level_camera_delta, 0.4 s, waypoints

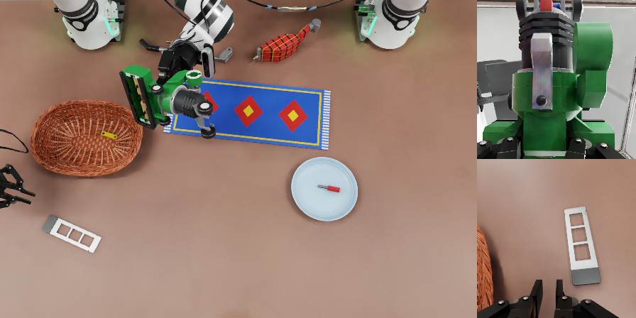R -603 926 220, 57 80 -17, -44 13 -89, 19. L -208 757 448, -24 -35 -90, -4 -93 37, 41. Camera 1039, -2 94 33, 100 2 0

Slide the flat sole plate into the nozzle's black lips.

R468514474490496502499 L500500500500500500460
